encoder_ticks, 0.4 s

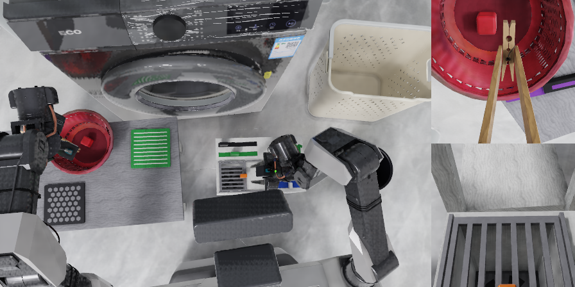R joints 27 122 -34 -38 21 -58, 261 -109 352, 7 57 -82, 99 -11 1, 35. L joints -2 93 -104 59 26 127, 396 400 666, 30 44 -85, -84 55 -1, 32. Camera 196 25 1400, 17 -2 -99, -14 -99 0
2350,3434,1659,1616,2288,1392,35,2026,3108,863,2723,2343,3488,32

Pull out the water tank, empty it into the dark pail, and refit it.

2252,3411,1715,1620,2354,1303,36,2026,3099,1016,2580,2342,3489,12
